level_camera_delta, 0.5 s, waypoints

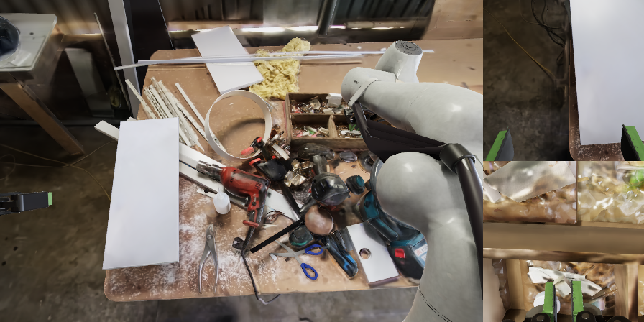R 401 821 596, -4 100 3, 100 3 5, 15. L -410 506 196, -2 89 46, 100 -1 7, 88. Camera 886, 0 88 48, 100 0 0

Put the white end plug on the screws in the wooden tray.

R498517511501505503485 L500500500500500500501
